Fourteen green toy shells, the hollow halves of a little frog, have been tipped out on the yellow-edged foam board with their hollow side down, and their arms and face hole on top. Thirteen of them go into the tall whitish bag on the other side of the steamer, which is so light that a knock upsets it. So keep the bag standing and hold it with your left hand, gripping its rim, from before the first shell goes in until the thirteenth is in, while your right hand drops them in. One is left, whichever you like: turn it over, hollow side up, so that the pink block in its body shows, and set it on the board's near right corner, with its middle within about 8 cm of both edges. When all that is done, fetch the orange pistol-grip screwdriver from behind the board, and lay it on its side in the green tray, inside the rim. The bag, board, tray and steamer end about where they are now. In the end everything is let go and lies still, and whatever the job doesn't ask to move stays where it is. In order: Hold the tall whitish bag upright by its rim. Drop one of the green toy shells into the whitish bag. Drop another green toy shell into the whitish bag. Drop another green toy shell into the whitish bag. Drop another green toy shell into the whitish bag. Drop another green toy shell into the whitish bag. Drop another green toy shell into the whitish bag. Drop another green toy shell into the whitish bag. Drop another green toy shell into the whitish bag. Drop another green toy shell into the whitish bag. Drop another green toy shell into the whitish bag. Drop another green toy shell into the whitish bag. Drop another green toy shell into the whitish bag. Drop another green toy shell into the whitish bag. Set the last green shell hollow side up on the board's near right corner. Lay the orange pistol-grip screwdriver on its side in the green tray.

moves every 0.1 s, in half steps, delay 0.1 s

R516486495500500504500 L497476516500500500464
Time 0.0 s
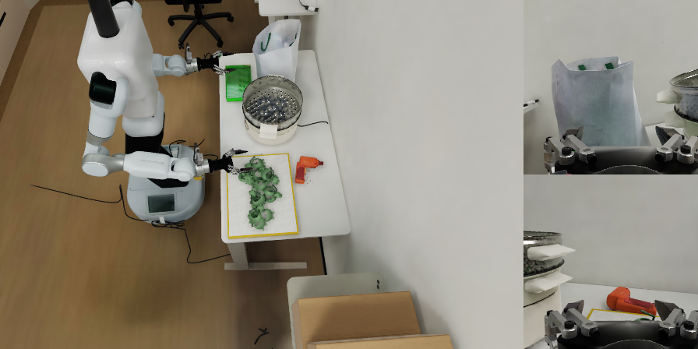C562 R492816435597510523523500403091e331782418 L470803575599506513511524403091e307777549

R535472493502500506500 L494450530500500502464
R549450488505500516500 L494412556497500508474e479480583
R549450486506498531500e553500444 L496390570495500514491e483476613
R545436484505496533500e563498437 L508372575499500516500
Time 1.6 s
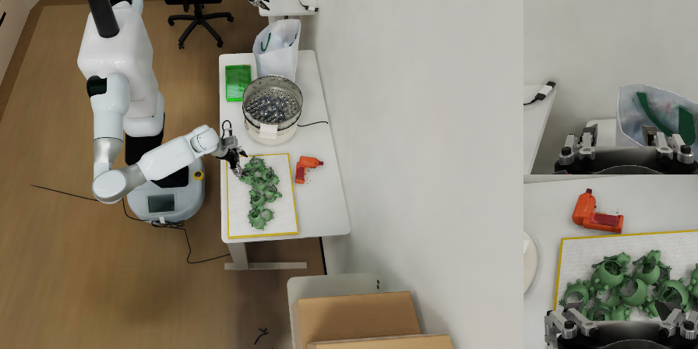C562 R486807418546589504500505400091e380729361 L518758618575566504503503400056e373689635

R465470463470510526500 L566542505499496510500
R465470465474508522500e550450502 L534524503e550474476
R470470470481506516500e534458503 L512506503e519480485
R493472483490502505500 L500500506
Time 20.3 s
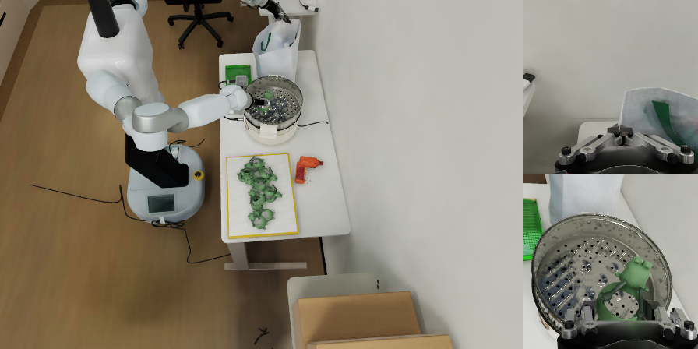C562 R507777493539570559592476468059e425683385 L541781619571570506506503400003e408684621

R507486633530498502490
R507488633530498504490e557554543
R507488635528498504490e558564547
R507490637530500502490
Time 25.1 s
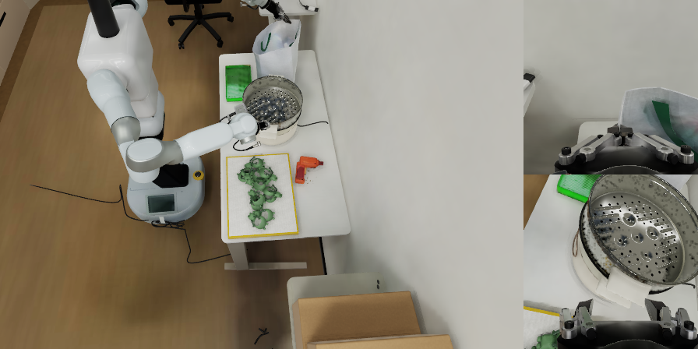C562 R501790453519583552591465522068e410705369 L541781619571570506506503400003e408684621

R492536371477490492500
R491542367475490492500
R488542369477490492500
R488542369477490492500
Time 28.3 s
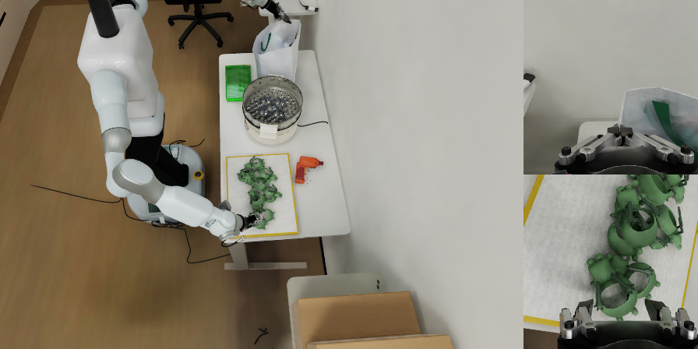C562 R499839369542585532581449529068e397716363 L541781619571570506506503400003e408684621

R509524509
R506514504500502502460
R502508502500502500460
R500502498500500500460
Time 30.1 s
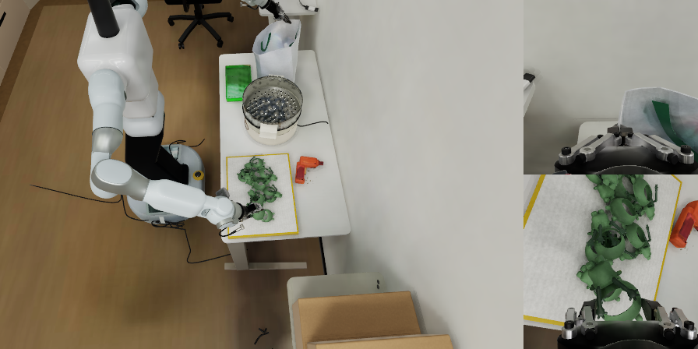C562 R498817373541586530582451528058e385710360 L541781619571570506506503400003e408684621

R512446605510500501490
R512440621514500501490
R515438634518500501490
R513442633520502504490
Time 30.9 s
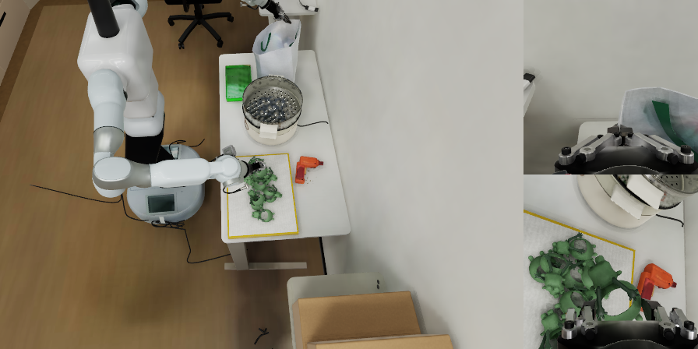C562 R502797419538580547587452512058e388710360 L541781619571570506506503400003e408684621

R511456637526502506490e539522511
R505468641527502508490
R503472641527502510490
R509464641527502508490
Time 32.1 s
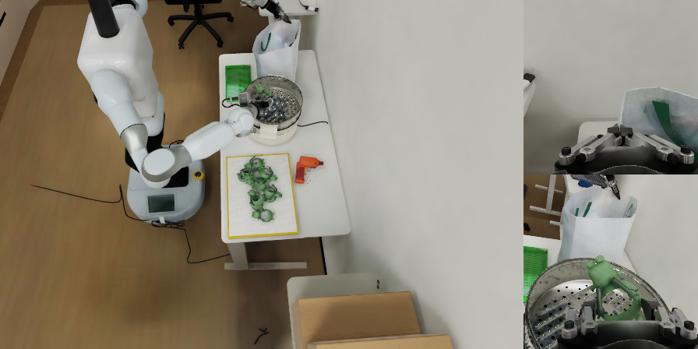C562 R510774499535545582593471477058e417725375 L541781619571570506506503400003e408684621

R502482645527502510490e555568569
R504480647527502508490e552576576
R502482649527502510490
R500486646527502510490
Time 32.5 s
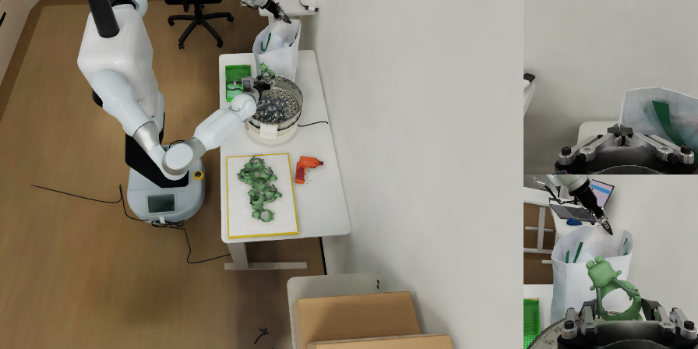C562 R512769526536530588593482469058e428736388 L541781619571570506506503400003e408684621

R502484649525502508490
R502486651523502508490
R502484653523502508490e530568621
R502486653521500508490e524566630
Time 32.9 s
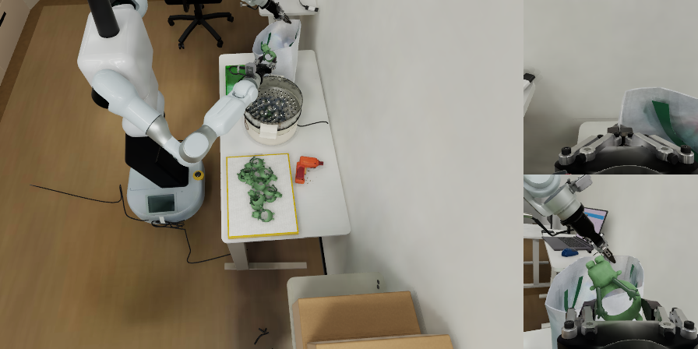C562 R515766553537517591593492463058e436747407 L541781619571570506506503400003e408684621

R500494650519500508490
R500494648518502505490
R498496620510500503490
R495498592
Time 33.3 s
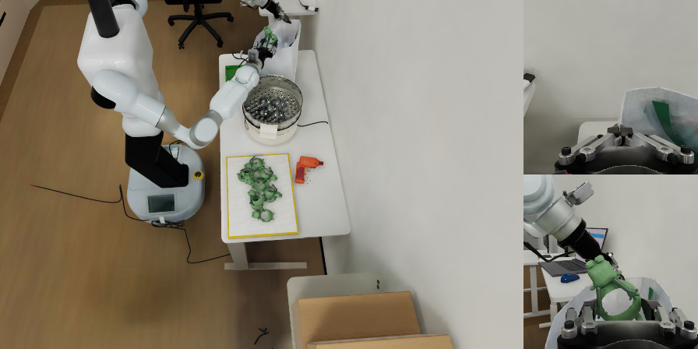C562 R516765580538508592592501462058e440756430 L541781619571570506506503400003e408684621

R500496546500500500530
R501498518500500498530
R502502504500500500526
R502502500500500500509
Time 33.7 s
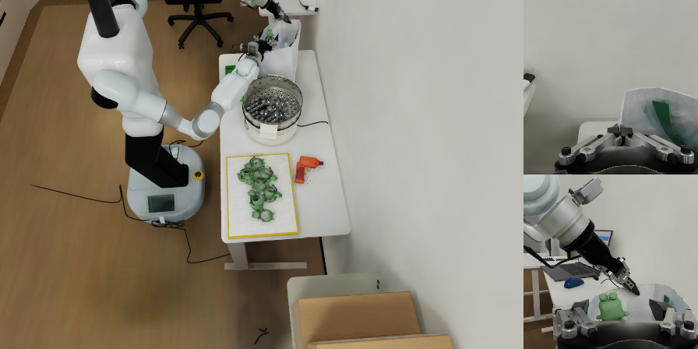C562 R516765588538507592592501462082e442756439 L541781619571570506506503400003e408684621

hold
hold
hold
R492504475500500500488
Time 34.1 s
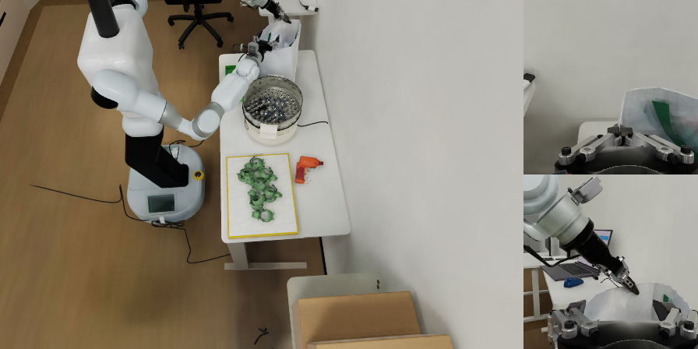C562 R516765588538507592592501462087e441756438 L541781619571570506506503400003e408684621

R486508447498498500488
R490512399490496497491
R499512365484496495500
R504510348481494492500
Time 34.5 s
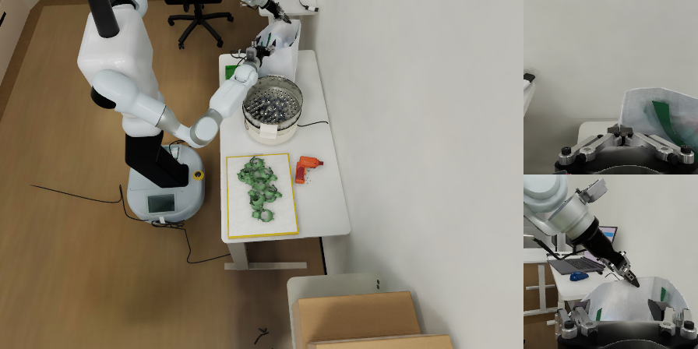C562 R512766577535510593594499465076e440755427 L541781619571570506506503400003e408684621

R502512346477492490500
R504514346473492488500
R502518348471490488500e464458399
R504518350471490488500e461460411
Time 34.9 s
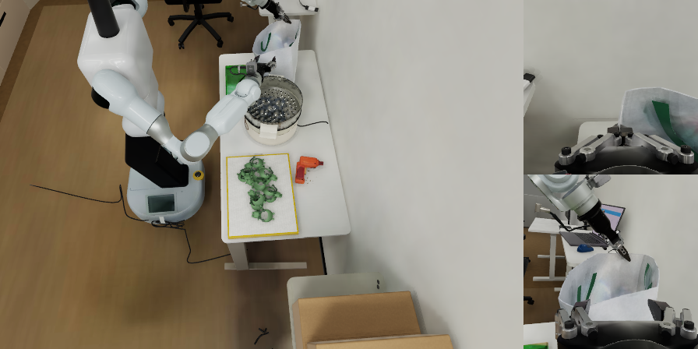C562 R510770545527526593596485477075e435745402 L541781619571570506506503400003e408684621

R506518352471490488500
R504520354469488487500
R504518356467488485500
R502522356465488485500
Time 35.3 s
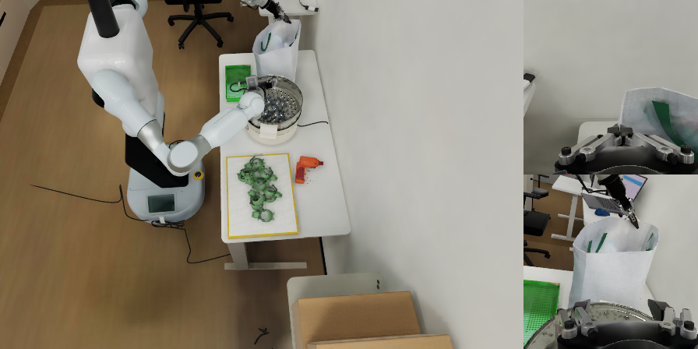C562 R509774521521542589596475489075e429737389 L541781619571570506506503400003e408684621

R499522357467488485500e462464449
R501524360467486485500e461472457
R499526363465486485500
R503528362465488485500
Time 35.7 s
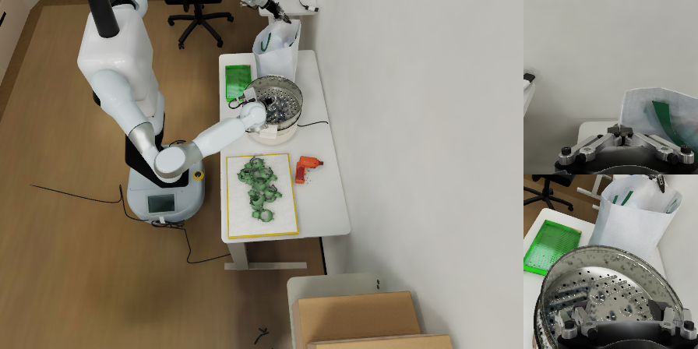C562 R507781491516563576593464511075e421728379 L541781619571570506506503400003e408684621

R501526364465486485500
R499530361465486485500
R499530363465486485500
R497536361465488487500e462492475
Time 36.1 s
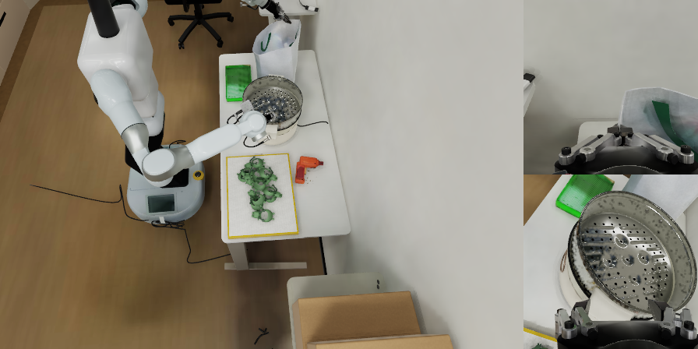C562 R506787467515577562587460529075e416723374 L541781619571570506506503400003e408684621

R497536363467488487500e462496477
R495540367469486487500
R493544365469486487500
R491546365469488489500
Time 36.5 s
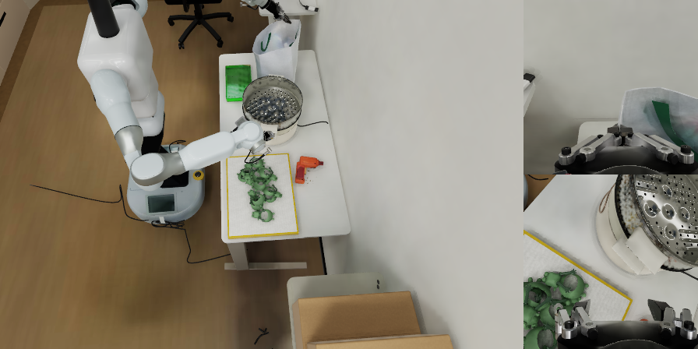C562 R505795441517588544578460549075e409721369 L541781619571570506506503400003e408684621

R489548365469490489500
R489550365473490490500
R487552367475490492500
R487558363475492492500
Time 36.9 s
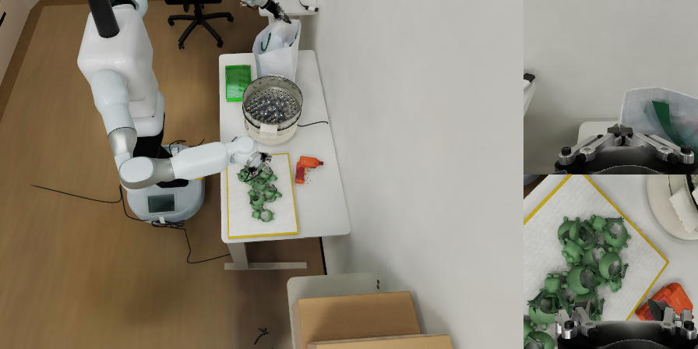C562 R504806411523594524568467566075e401719365 L541781619571570506506503400003e408684621

R487560367477492492500e461506487
R483564368480494494500e467508489
R482568374482494497500
R482558398488498499500
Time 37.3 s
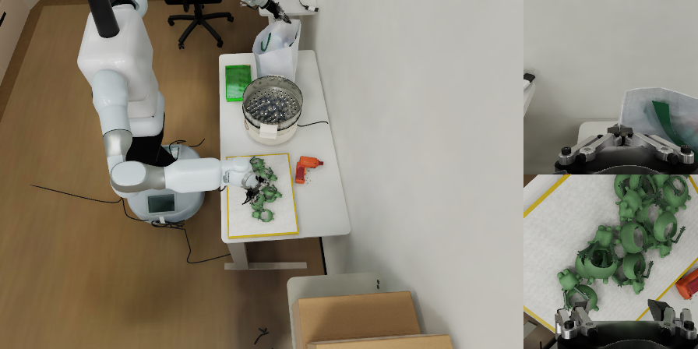C562 R503818386528595511561473575075e395720363 L541781619571570506506503400003e408684621

R486544425
R491524459
R495510484
hold
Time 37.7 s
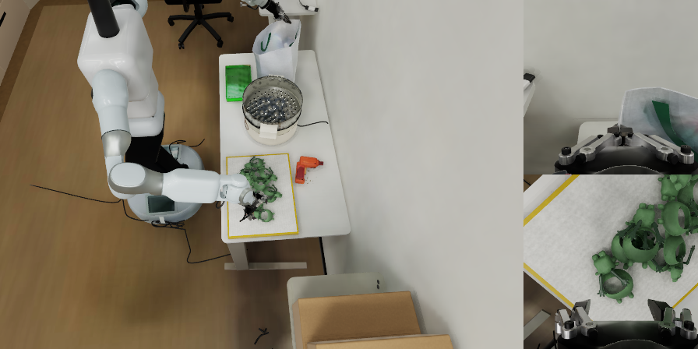C562 R501823376527596509562475575075e394720363 L541781619571570506506503400003e408684621

hold
R502524500506500498492
R504546500512500495492
R506576498512502495494
R512592503510502497500
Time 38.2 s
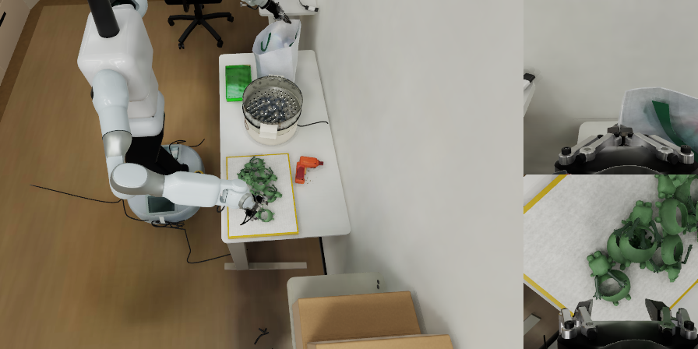C562 R503828376531594515560468573069e395722363 L541781619571570506506503400003e408684621

R511578509506500500500
R509556513
R509536511
R507528509
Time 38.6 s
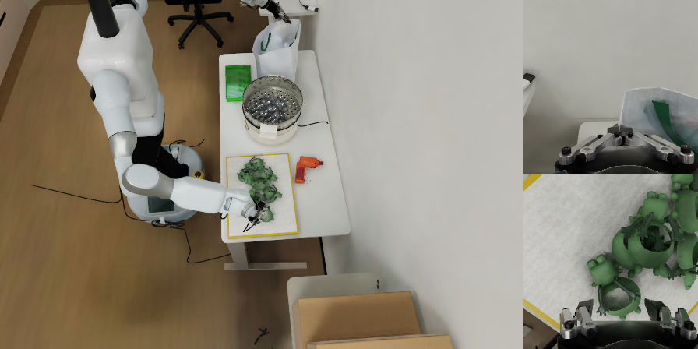C562 R506841378532593519560465572068e400727366 L541781619571570506506503400003e408684621

R504516502500500500460
R502508502500500500460
R500504498500500500460
R498504500500500500460
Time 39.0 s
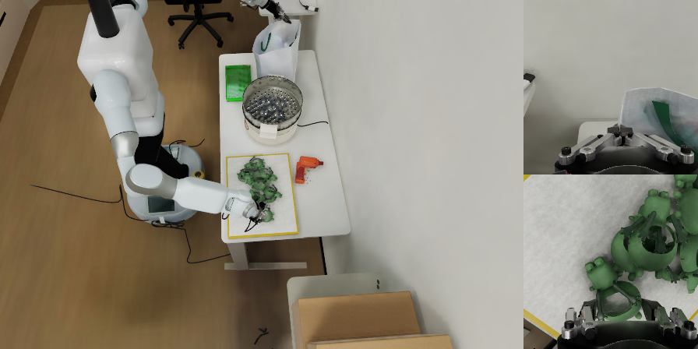C562 R507843378532593519560465572058e401729367 L541781619571570506506503400003e408684621

R496480498500500500460
R495456494
R500414498
R504386500
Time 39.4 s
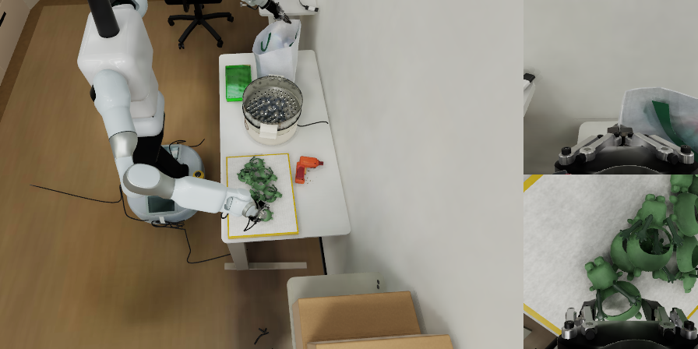C562 R505837378530594519561466572058e399726365 L541781619571570506506503400003e408684621

R507388513
R507404515
R505446512
R506476504
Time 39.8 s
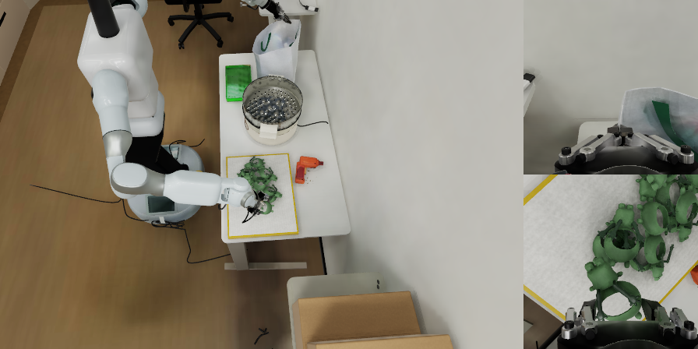C562 R506821380531593519561465572058e395721363 L541781619571570506506503400003e408684621

R498496500
R500496500
hold
hold
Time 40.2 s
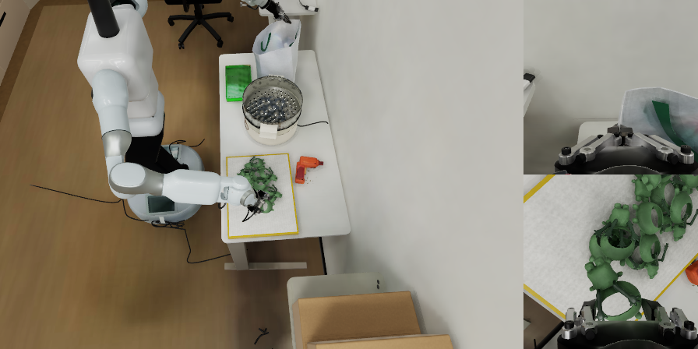C562 R506819381532593519560465572058e394720363 L541781619571570506506503400003e408684621

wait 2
R502484530
R503466558
R508448601508504503490
R509442617514508505490
R513440633518506505490
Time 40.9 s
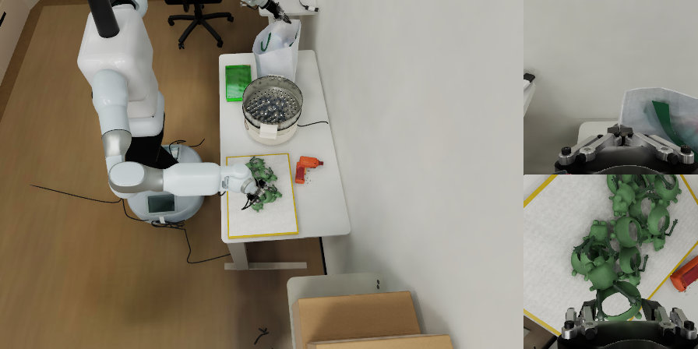C562 R506811396529593521565464567058e396720363 L541781619571570506506503400003e408684621

R513442635520506506490
R513446635521508508490
R511450635523510508490
R513452637525512508490
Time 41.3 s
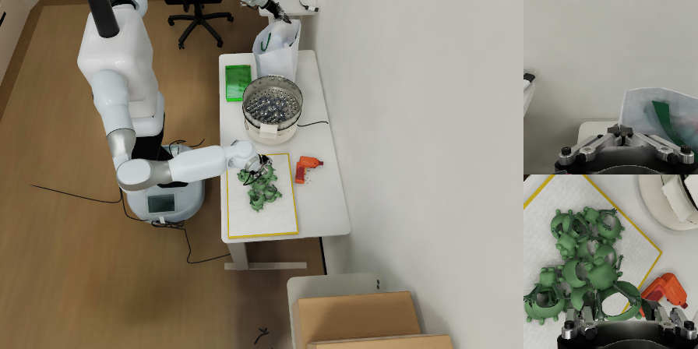C562 R507801419526591532572460557058e401721365 L541781619571570506506503400003e408684621

R509456637525512510490e544532528
R509458637527510512490e546536530
R505462641529512512490
R505468635529514512490
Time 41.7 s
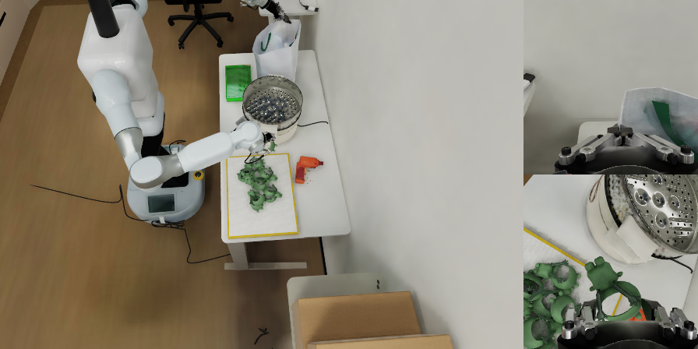C562 R510792445523586546580456541058e410726370 L541781619571570506506503400003e408684621

R505466637529512512490
R505468637529514514490
R505468639531514515490
R505470637531514513490
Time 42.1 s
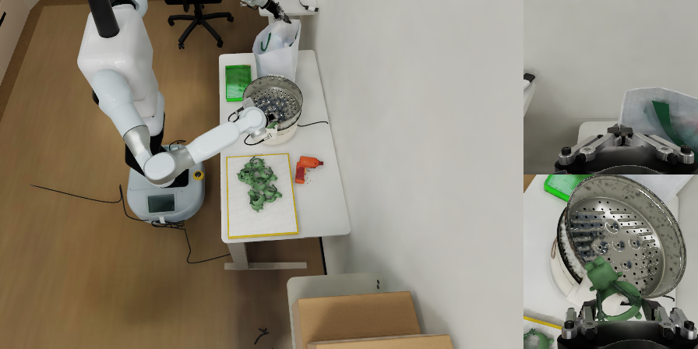C562 R512783474522575562589459519058e418732378 L541781619571570506506503400003e408684621

R503472635531514515490e536554551
R499474636531514515490e534560557
R501476643531514515490
R497480642529512514490
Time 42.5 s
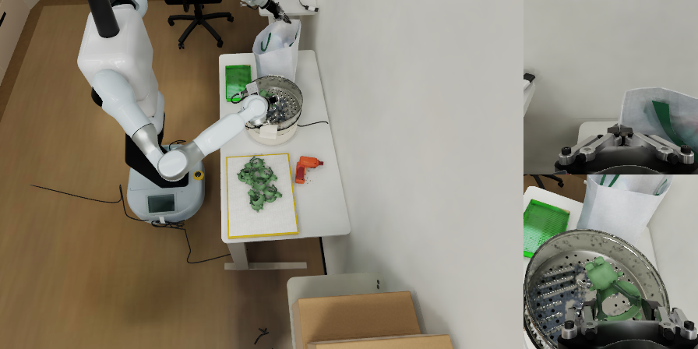C562 R514777496524564573594465501058e424740386 L541781619571570506506503400003e408684621

R498476644531512515490
R499480640531514515490
R499484640529514514490
R496484644527512514490
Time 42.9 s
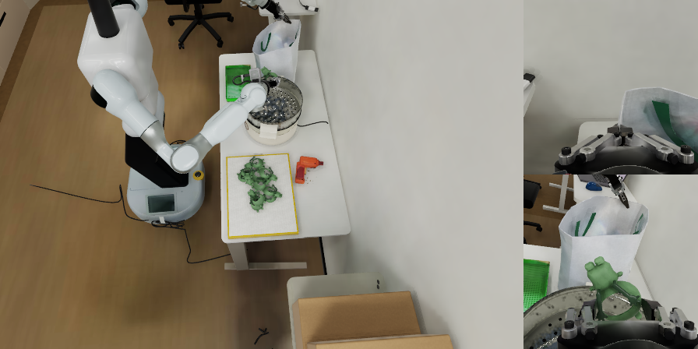C562 R516772523527550582595475483058e430750399 L541781619571570506506503400003e408684621

R496484646527512514490
R496484646527510514490
R494488648525510514490
R496490648523510512490
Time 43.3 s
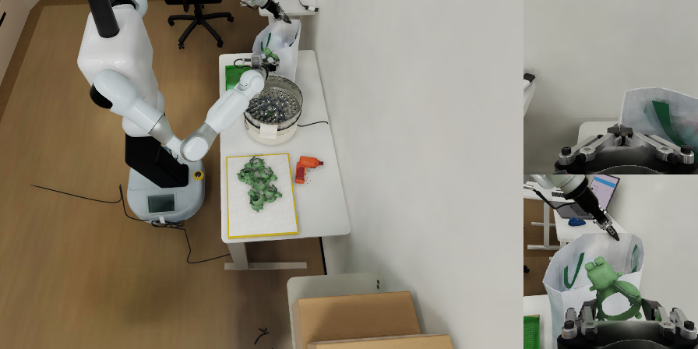C562 R518768552533535587594489469058e433761421 L541781619571570506506503400003e408684621

R494492652521508512490
R494494648519506510490e515506608
R494494646517504509490e518492604
R495500612506502504490
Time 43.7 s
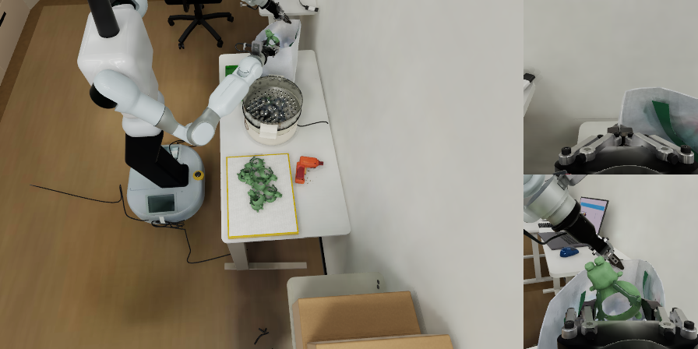C562 R519767580537526589592500462058e435764440 L541781619571570506506503400003e408684621

R495498588
R496498548500498500530e520474524
R496502520500498500530e520472496
R504506498498500498526
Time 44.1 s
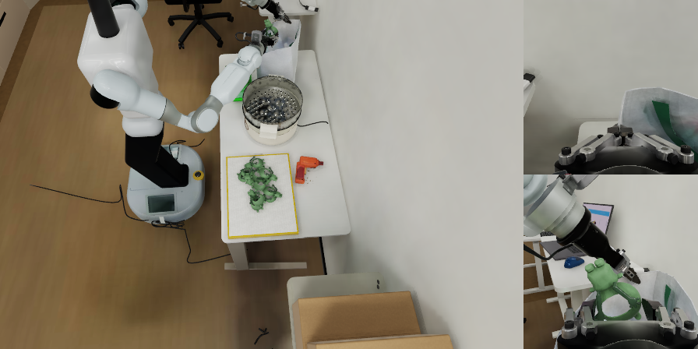C562 R518766591536525590593502463070e438761450 L541781619571570506506503400003e408684621

R506508495498502498509
R502506498
R500506500
R500504500
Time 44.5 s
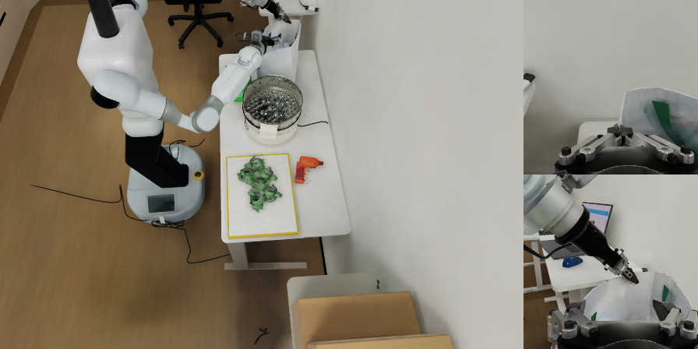C562 R518766591537525590593500462087e439760448 L541781619571570506506503400003e408684621

hold
hold
R494502469498500502487
R489502441498500502487
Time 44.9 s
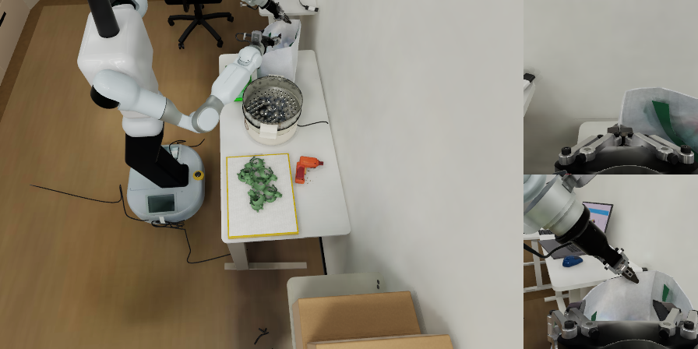C562 R517767590536526590593500462084e439759444 L541781619571570506506503400003e408684621

R488502399492494497491
R486506370484490495500e506468372
R496510353479490490500e507448362
R496512349475488488500
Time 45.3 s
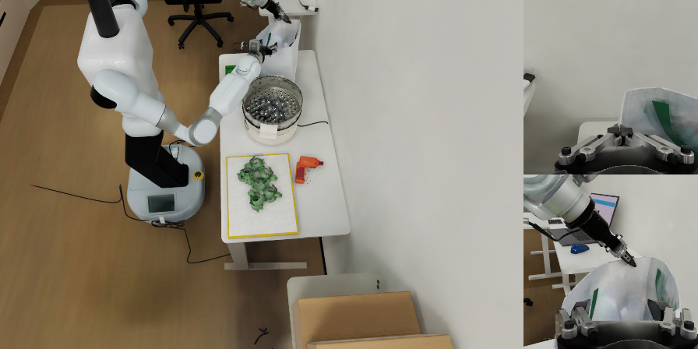C562 R513768568531532590595495469075e438756427 L541781619571570506506503400003e408684621

R496514351473486488500
R496516353471484488500
R496516355469484485500
R495516357469484483500
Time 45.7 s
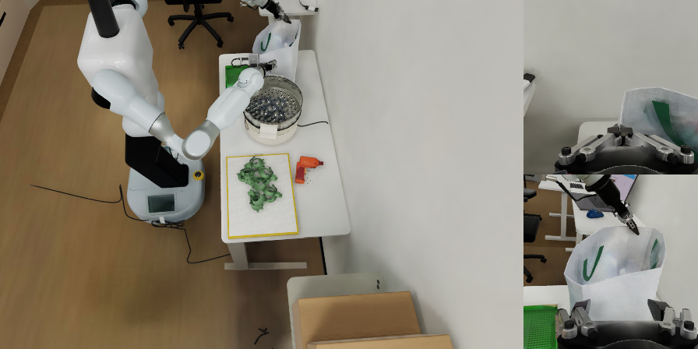C562 R510772544523545586597484482075e437746407 L541781619571570506506503400003e408684621

R493518359467482485500
R495522359465482485500
R497520363465480483500
R493524365465480485500
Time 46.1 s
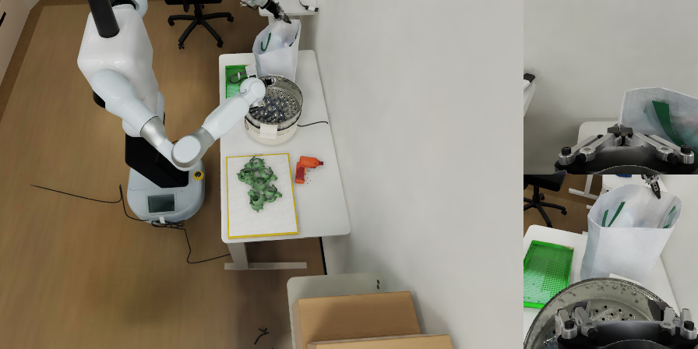C562 R506778514516565575595471505075e433733391 L541781619571570506506503400003e408684621

R493526367465480485500
R490526369465480485500
R490528371465480485500
R488530371465478485500e465482463
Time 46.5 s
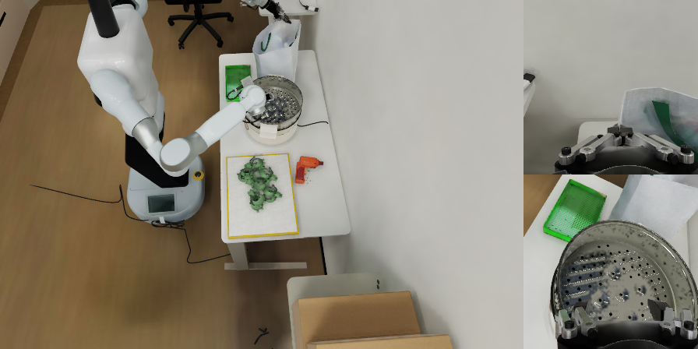C562 R504784491513579560590466526075e428725383 L541781619571570506506503400003e408684621

R486532372465480485500e461488465
R486534376467480485500
R482540374467480487500
R484540372467480487500
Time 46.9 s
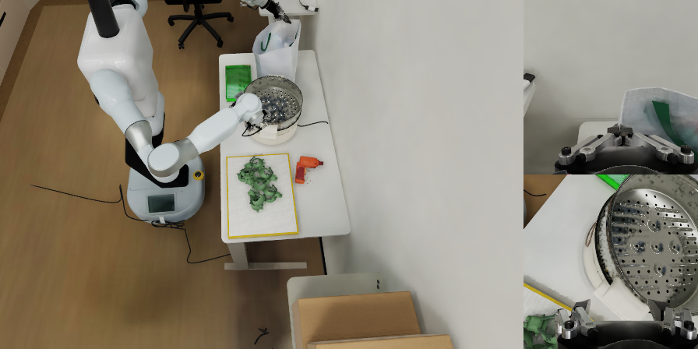C562 R501792466514590541580465549075e421722376 L541781619571570506506503400003e408684621

R484542372469480487500
R484544372469482487500
R482548372471484490500
R478552376473484490500
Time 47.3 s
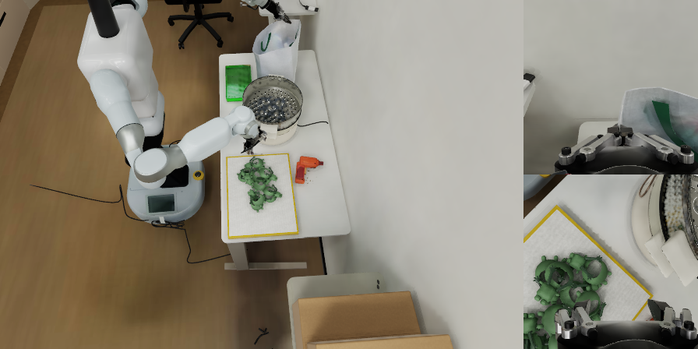C562 R499802440518596522568472568075e411719370 L541781619571570506506503400003e408684621

R480558374475486490500
R476562374477488492500
R476564376478490494500
R476566380480490496500
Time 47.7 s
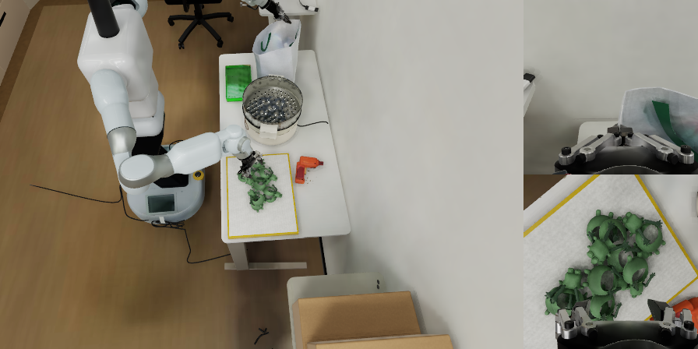C562 R496813416525597507557480580075e401717365 L541781619571570506506503400003e408684621

R480556404490496499500
R484546426e473508492
R493522459e484510497
R493510485
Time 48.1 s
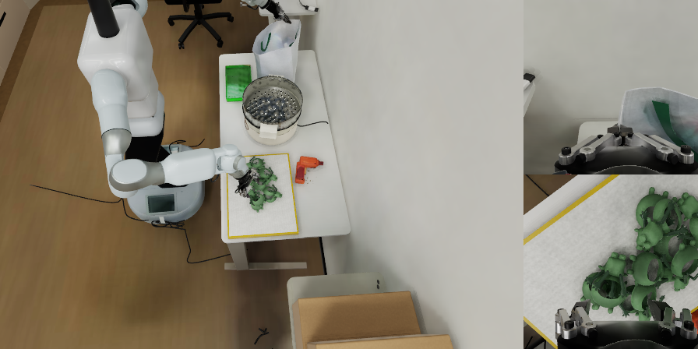C562 R493823399526597502554484583075e395717363 L541781619571570506506503400003e408684621

hold
hold
hold
R510526495498500498500
R521556488496502498500
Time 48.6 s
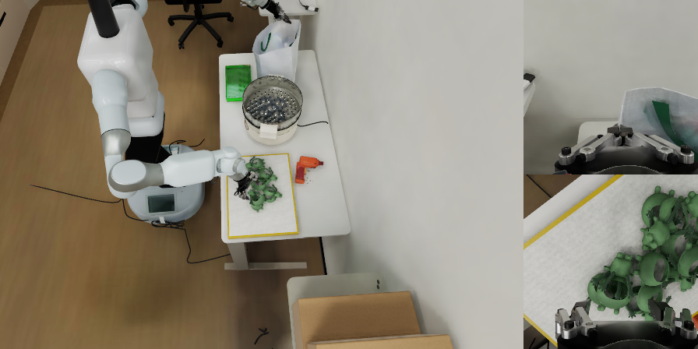C562 R493824397526596501554484583075e395719363 L541781619571570506506503400003e408684621

R517572491
R514570501
R512552503
R508538503
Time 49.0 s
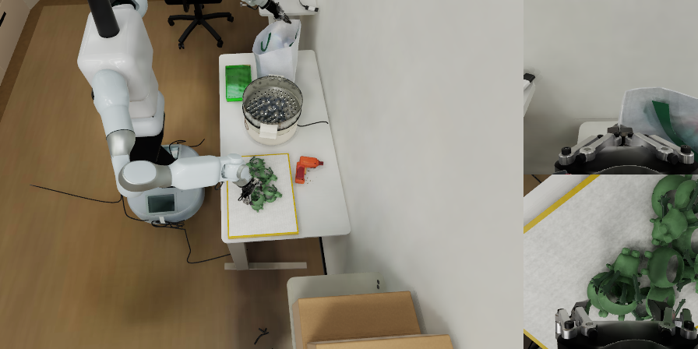C562 R497837396527596500555485582075e400723365 L541781619571570506506503400003e408684621

R506520502500500502460
R502510502500500502460
R502502502500500500460
R500502502500500500460
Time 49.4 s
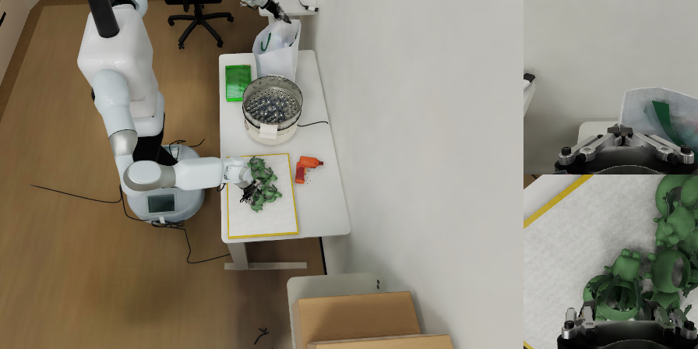C562 R498840396526597500555486582058e401724366 L541781619571570506506503400003e408684621

R498478502500500500460
R496454504500500500460
R497414510
R499388512
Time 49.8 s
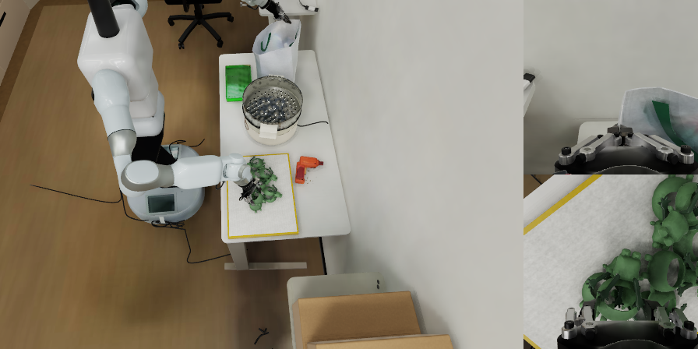C562 R496834397525597499555487582058e400722365 L541781619571570506506503400003e408684621

R505392516
R509406517
R505448512e490500497
R508478505e494506500
